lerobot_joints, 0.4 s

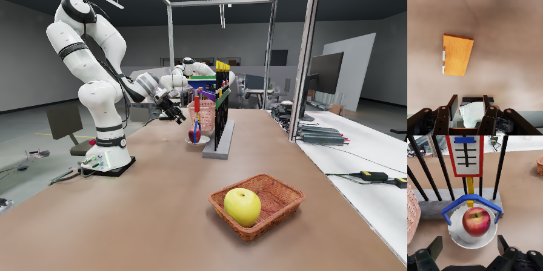R joints 9 -28 56 -167 -58 158 121, 276 -233 173, 71 -4 -70, -5 -100 0, 88. L joints -90 -65 95 -118 43 77 -35, 360 643 163, -60 -24 -77, 26 -96 10, 46. Camera 556 -1301 454, -14 94 -32, 99 14 0
{"right_j1.pos": 8.5, "right_j2.pos": -28.4, "right_j3.pos": 56.0, "right_j4.pos": -166.6, "right_j5.pos": -57.5, "right_j6.pos": 158.3, "right_j7.pos": 121.2, "right_grip.pos": 100, "left_j1.pos": -89.9, "left_j2.pos": -65.0, "left_j3.pos": 94.8, "left_j4.pos": -118.0, "left_j5.pos": 42.8, "left_j6.pos": 76.9, "left_j7.pos": -35.0, "left_grip.pos": 52}

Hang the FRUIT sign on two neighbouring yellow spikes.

{"right_j1.pos": 8.5, "right_j2.pos": -28.4, "right_j3.pos": 56.0, "right_j4.pos": -166.6, "right_j5.pos": -57.5, "right_j6.pos": 158.3, "right_j7.pos": 121.2, "right_grip.pos": 100, "left_j1.pos": -88.3, "left_j2.pos": -65.2, "left_j3.pos": 96.6, "left_j4.pos": -122.8, "left_j5.pos": 53.7, "left_j6.pos": 81.1, "left_j7.pos": -27.3, "left_grip.pos": 52}
